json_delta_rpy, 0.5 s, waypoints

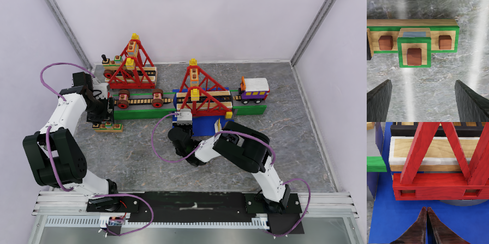R 352 32 53, 99 0 -15, 0 -100 0, 0. L 318 364 103, 34 -2 -94, -2 -100 2, 55. Camera -110 4 850, 49 3 -87, 1 -100 -3

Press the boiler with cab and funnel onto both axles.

{"right": {"position": {"x": -0.1, "y": -0.1, "z": -0.2}, "rotation": {"roll": -0.1, "pitch": 0.0, "yaw": -0.1}}, "left": {"position": {"x": -5.2, "y": 5.8, "z": -7.1}, "rotation": {"roll": 1.1, "pitch": 0.7, "yaw": 0.1}, "grip": 0.65}}
